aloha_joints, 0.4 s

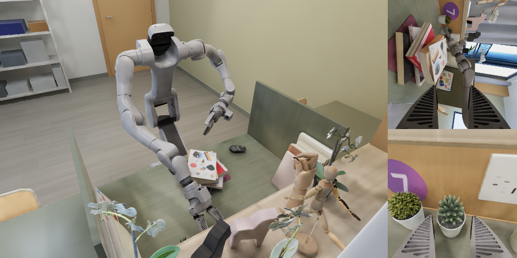R joints -36 -14 -33 -61 34 -31 -10, 653 -119 38, 79 16 -59, 20 -98 1, 86. L joints 135 53 -20 -120 -122 38 -26, 152 115 199, 57 -82 -11, 18 -1 98, 74. Base. Camera 1091 -468 948, -73 39 -56, 47 88 0
[2.353, 0.918, -0.357, -2.102, -2.138, 0.663, -0.447, 0.61, -0.629, -0.251, -0.577, -1.060, 0.589, -0.540, -0.166, 0.71, 0.000, 0.000, 0.000]

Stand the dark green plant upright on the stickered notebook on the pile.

[2.353, 0.918, -0.357, -2.102, -2.138, 0.663, -0.447, 0.62, -0.610, -0.235, -0.581, -1.021, 0.586, -0.523, -0.159, 0.62, 0.000, 0.000, 0.000]
